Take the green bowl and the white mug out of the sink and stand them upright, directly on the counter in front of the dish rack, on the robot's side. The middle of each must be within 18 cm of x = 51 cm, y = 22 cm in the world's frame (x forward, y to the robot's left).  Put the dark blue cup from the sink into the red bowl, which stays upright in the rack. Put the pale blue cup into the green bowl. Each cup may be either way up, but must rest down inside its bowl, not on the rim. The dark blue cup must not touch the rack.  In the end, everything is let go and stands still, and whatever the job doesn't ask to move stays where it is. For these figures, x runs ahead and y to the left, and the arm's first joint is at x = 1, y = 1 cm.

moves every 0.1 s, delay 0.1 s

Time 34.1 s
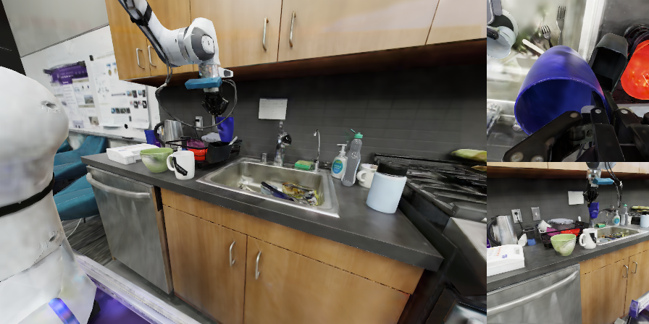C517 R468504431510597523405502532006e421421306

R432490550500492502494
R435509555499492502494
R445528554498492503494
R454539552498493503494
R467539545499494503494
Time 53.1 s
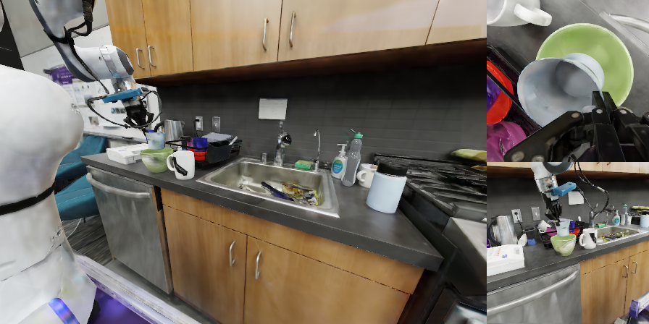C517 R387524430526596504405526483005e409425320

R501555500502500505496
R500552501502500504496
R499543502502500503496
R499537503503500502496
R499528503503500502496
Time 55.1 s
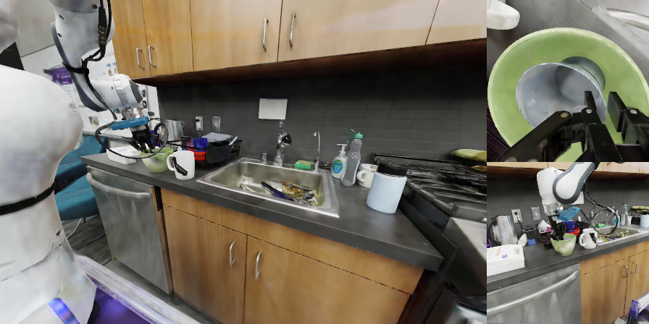C517 R388549429521598506404522483020e410428327

R499498501
R499498501
R500498501
R500498501
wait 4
R497485498
R494471497
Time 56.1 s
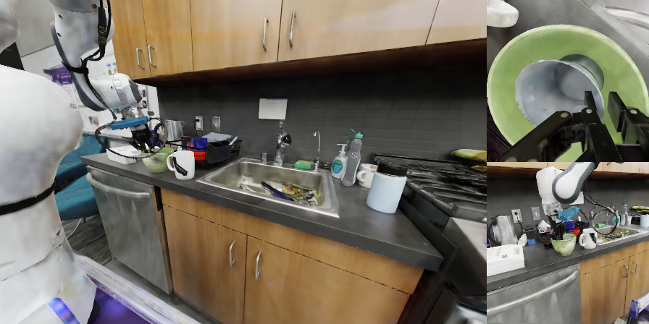C517 R387548430521598506404522483020e409427326

R490451495
R486436492
R485436490498499501540
R486442490498498501540
R491465491498498501540
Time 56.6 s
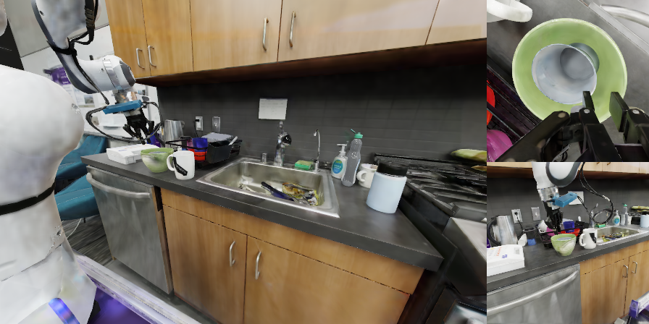C517 R384530430522597508404523485028e409425320

R495484493497498501540
R497498494496498502540
R498503495496498502539
R498504496496498502530
R498503497497498502522
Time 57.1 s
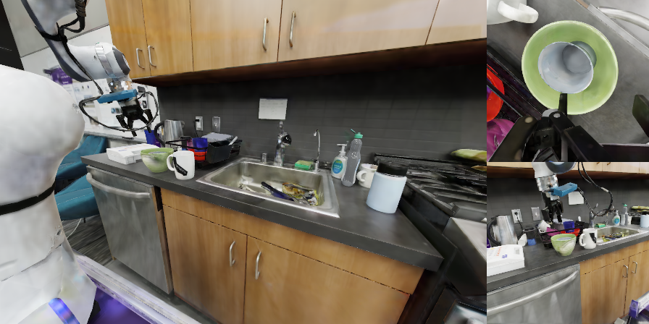C517 R382523429523597508404524485071e408423316

R499503498497498501513
R499502500
R500502501
R500501502
R500500502
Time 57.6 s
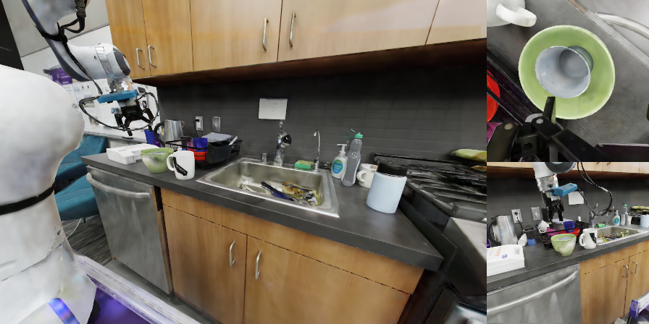C517 R382524428522597506404522483088e408423317

hold
hold
hold
hold
hold
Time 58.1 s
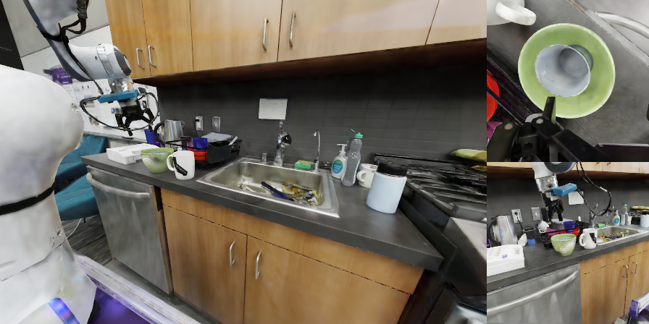C517 R382524428521598506404522482088e409424317

hold
hold
hold
hold
hold
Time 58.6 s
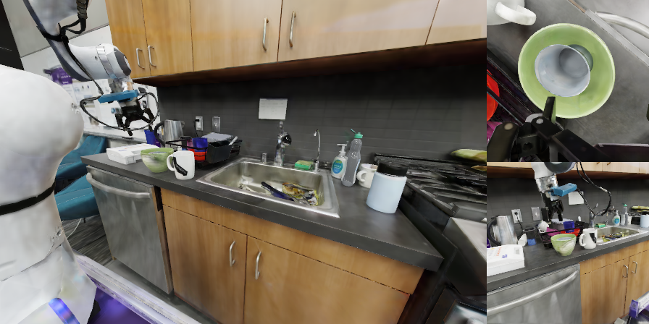C517 R382524428521598506404522482088e409424317

hold
hold
hold
hold
hold
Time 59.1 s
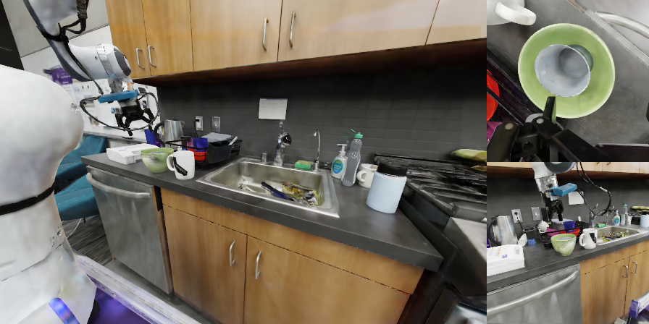C517 R382524428521598506404522482088e409424317

done
